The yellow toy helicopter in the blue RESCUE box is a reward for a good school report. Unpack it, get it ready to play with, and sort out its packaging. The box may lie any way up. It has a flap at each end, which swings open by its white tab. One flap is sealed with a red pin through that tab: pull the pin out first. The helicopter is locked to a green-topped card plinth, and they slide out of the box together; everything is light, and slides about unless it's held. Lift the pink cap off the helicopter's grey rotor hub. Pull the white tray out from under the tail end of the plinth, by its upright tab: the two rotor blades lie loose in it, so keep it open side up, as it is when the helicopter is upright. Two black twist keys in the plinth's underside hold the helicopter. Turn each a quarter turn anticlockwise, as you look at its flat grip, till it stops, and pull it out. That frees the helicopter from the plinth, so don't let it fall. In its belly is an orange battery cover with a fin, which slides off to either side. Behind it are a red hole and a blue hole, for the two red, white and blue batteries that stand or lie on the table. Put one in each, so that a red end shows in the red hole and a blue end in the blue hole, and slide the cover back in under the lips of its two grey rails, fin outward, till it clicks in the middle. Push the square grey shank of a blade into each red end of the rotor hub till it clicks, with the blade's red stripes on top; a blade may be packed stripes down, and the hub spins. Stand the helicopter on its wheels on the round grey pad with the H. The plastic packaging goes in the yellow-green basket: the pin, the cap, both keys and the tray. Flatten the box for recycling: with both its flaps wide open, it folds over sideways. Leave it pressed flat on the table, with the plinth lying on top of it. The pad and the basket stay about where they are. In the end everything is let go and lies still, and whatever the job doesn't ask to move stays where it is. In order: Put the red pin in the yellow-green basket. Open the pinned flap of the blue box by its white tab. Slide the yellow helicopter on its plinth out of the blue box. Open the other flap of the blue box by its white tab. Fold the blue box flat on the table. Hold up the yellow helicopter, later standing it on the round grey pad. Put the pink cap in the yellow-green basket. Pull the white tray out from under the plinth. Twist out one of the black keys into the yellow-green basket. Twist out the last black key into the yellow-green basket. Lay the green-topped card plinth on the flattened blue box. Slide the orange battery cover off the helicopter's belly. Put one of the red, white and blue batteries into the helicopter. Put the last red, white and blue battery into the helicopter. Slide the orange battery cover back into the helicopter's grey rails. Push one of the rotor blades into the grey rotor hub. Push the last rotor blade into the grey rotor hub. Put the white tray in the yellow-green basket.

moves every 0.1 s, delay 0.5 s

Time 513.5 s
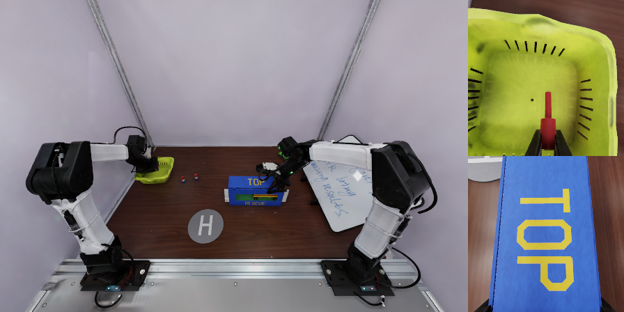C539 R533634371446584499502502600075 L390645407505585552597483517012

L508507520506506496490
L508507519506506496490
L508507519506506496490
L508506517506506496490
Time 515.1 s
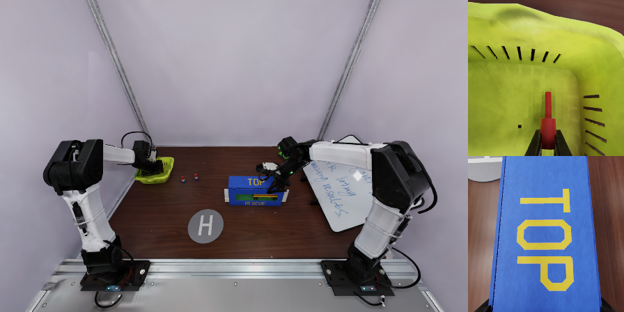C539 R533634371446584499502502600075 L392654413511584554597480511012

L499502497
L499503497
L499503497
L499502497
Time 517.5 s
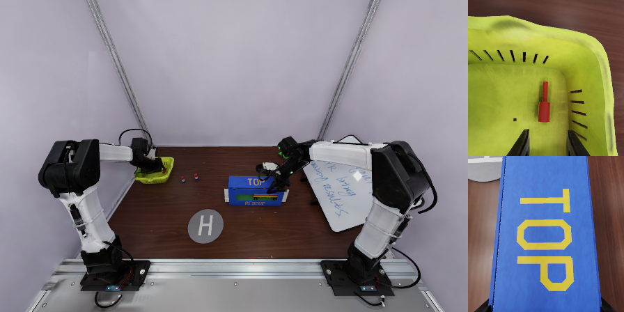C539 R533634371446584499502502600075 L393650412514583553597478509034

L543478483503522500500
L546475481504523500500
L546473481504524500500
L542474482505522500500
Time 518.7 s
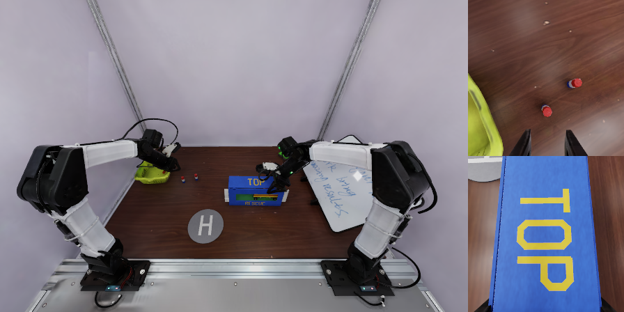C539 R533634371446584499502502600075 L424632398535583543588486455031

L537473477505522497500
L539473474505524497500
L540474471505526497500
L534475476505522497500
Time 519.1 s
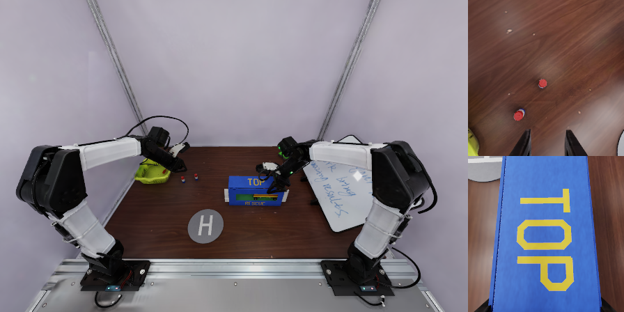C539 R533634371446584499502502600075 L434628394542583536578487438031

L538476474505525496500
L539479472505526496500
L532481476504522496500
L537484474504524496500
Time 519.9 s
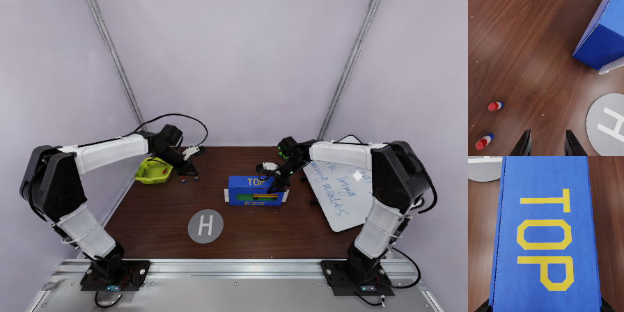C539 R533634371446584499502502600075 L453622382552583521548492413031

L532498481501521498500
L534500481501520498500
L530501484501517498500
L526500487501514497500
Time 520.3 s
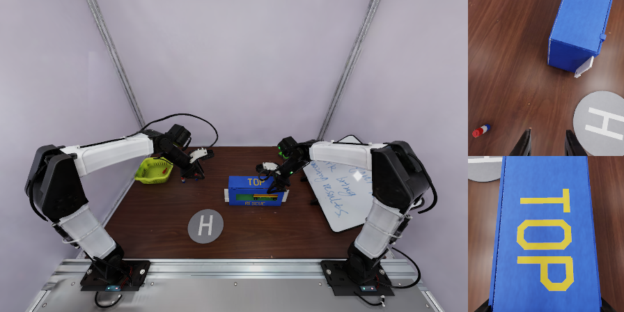C539 R533634371446584499502502600075 L462620376555582513530495405031

L524504488500511497500
L521504492500508496500
L520505495500506496500
L519503496500505495500
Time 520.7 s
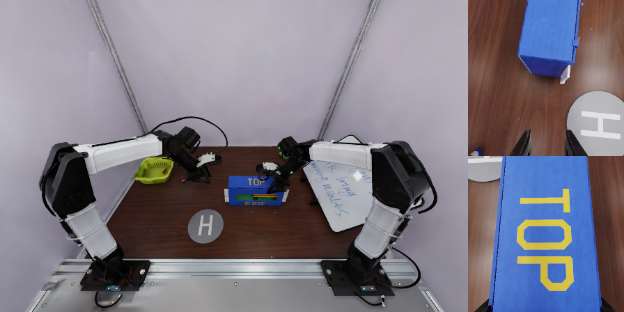C539 R533634371446584499502502600075 L470622372555583505513497401031

L517503497500504495500
L516503497500504496500
L516505496499504496500
L516509494498503497500
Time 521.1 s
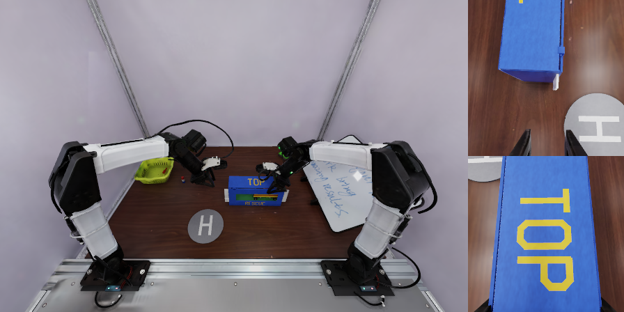C539 R533634371446584499502502600075 L474625369554584501506497400031

L516509495498503496500
L515507495499503496500
L513505495499502496500
L511503495498502497500
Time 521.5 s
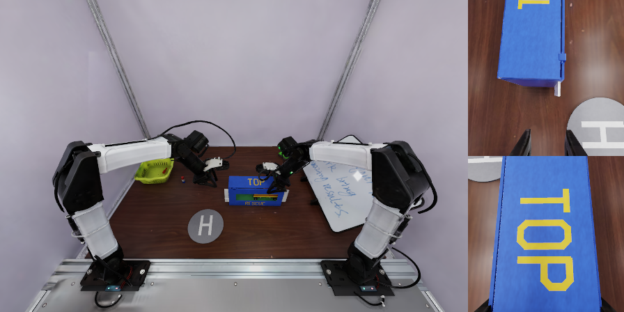C539 R533634371446584499502502600075 L476625370555583501504499400031

L510501495498502497500
L509500495498502497500
L509500495498502497500
L509499495498501497500
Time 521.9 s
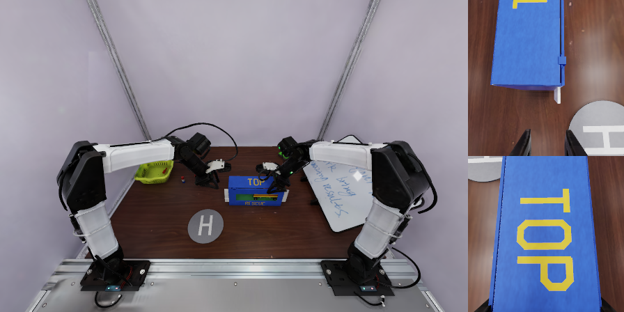C539 R533634371446584499502502600075 L478628370555583501503499400031

L507499496498501497500
L504499498
hold
hold
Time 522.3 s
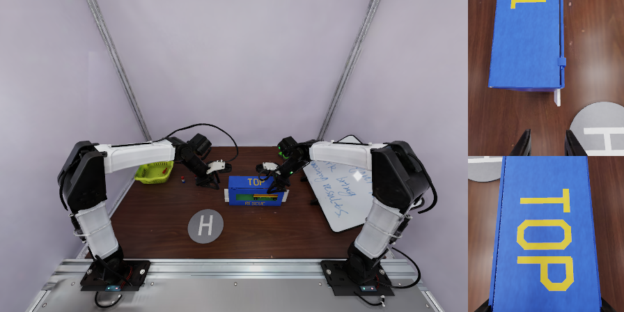C539 R533634371446584499502502600075 L479629370556583500502499400031

hold
L498501500
L498501500
L498501501
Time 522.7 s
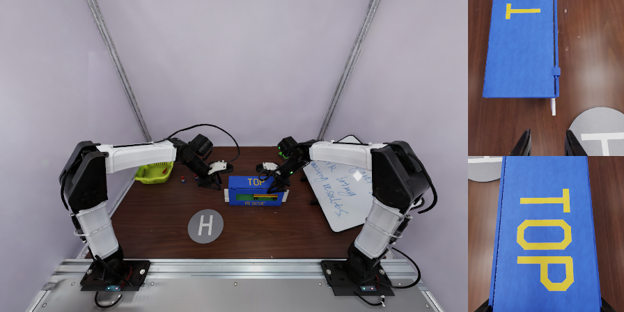C539 R533634371446584499502502600075 L481628368558582499501498400031

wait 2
L502506499
L505510497
L508514496
L511515496
L513514498
L513513500
L513512501
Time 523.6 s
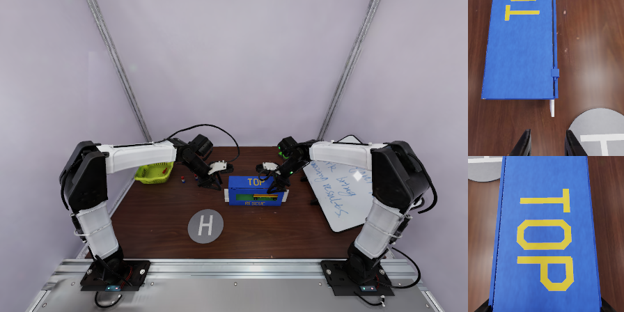C539 R533634371446584499502502600075 L482628368558581498501497400031

L512513501
L509509502503498501500
L506505503503498501500
L503501504503498501500
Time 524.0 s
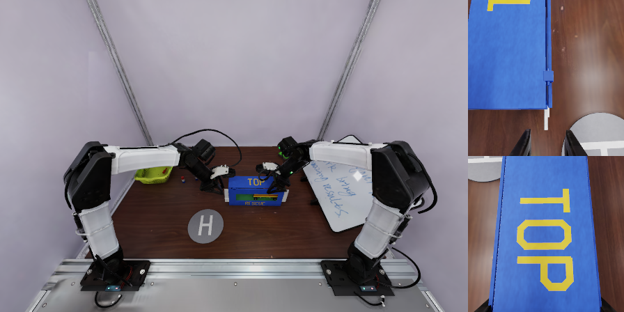C539 R533634371446584499502502600075 L484634366558581496501495400031

L502500504503499501500
L501500503503499502470
L501501503503499502470
L501500502502499502483
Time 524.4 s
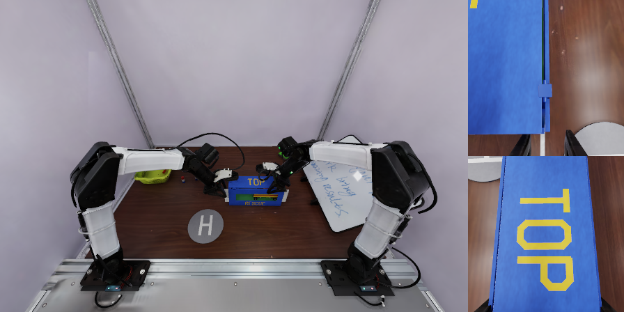C539 R533634371446584499502502600075 L487637366559581496501495400031

hold
hold
hold
hold
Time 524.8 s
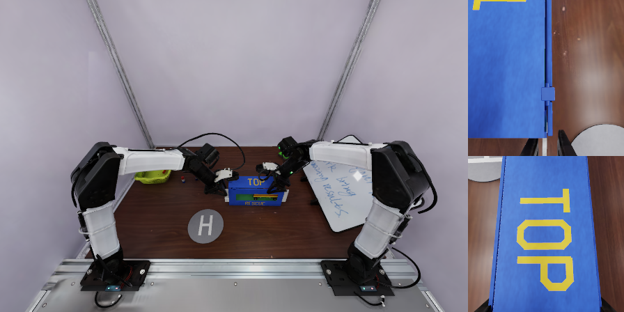C539 R533634371446584499502502600075 L487637366559581497501495400018

hold
L499500501501503501499
L496500502501506501499
L493500503501512501499
L490500504502517501499
L487500505501523501499
L485501503501527501499
R500500498 L483500503501531501499
R500500497 L481500502501533500499
R499500496 L481500501501532500499
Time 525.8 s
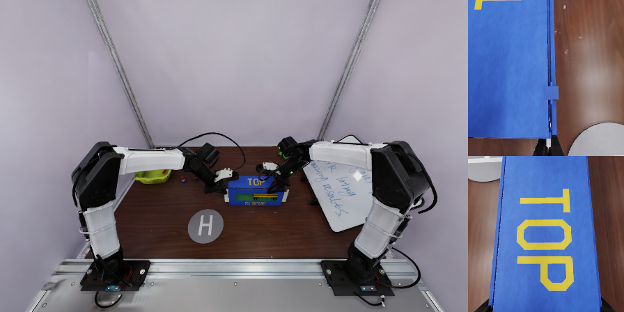C539 R533634371446584499502502600075 L487637367558581497499496400003

R499501495 L482500501501530500499
R499500495 L485500499501526500499
R499500496 L486500500500524500499
R499500496 L487500500500523500499
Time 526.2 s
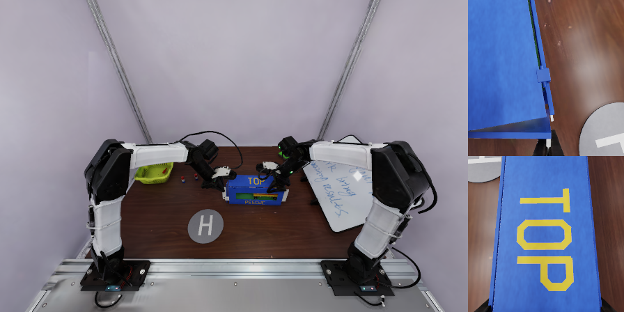C539 R534634372446584501505502600075 L485637370556582485479497402003

R499500496 L489499498500519500499
R499500496 L490499498500518499499
R499500496 L490499498500517499499
R499501496 L492500498500514499499
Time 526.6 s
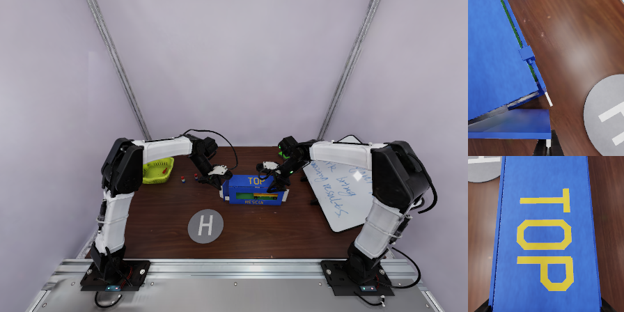C539 R534634372446584501505502600075 L482637372550582473456497410003

R499501497 L493500497499511499499
R499501497 L495500496499507499499
R499501497 L496500497499506499499
R500501498 L497500498499504499499
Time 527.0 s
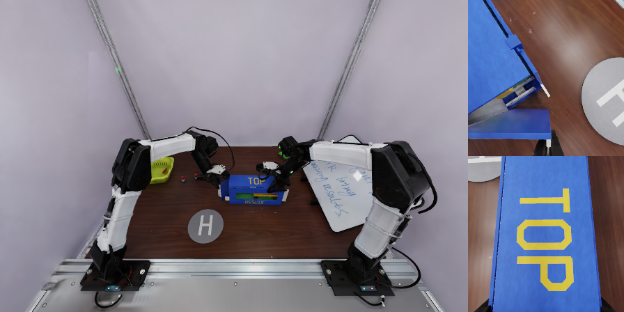C539 R534634372446584501504502600075 L480637374545582466443497418003

R500501498 L498500498499504499499
L498500498499503499499
L499500498
L499500498
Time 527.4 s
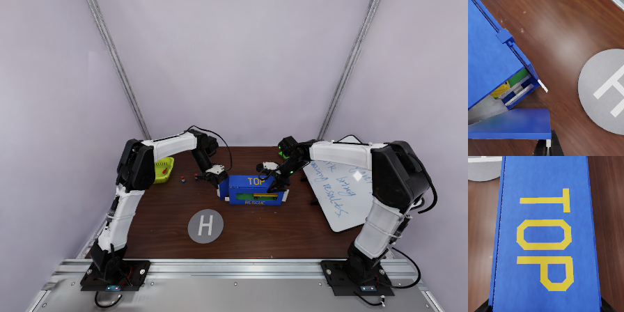C539 R534634371446584500503502600075 L480637374543582463437497422003

hold
hold
hold
hold
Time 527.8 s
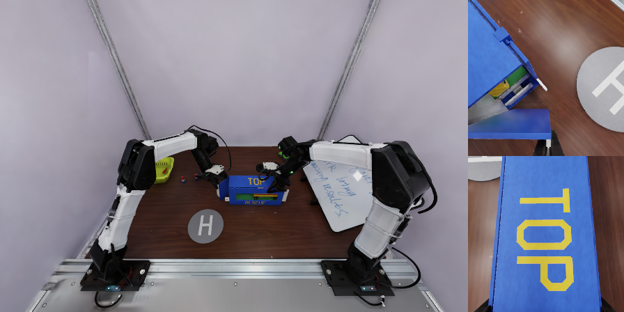C539 R534634371446584500502501600075 L479637374542583462435498424003

hold
hold
L500499499499499499518
L500499499499499499518
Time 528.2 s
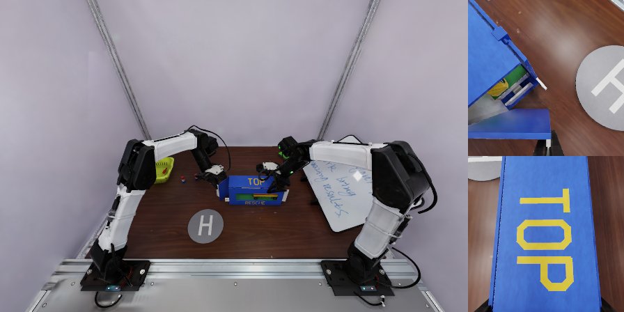C539 R534634371446584500502501600075 L479637373542582462434498425003

L500499499499499499516
hold
L499498500
L500498501
L497484502499496498500
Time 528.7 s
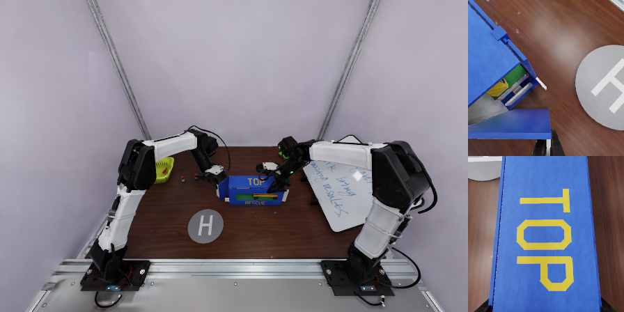C539 R534634371446584500502501600075 L479638373542582461434498425011

L495471504499493496500
L497466501497488492500
L499462497496484488500
L503462490495481484500
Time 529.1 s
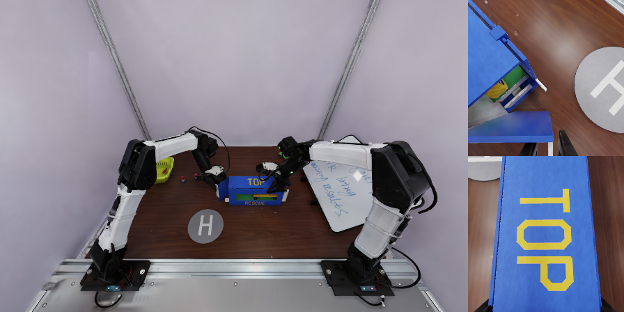C539 R533634371445584500501501600075 L479638373542581460433497426019

L510465489496479481500
L515472490496477479500
R503500503500503499500 L518477491495476479500
R504500505500504498500 L521479492495476478500
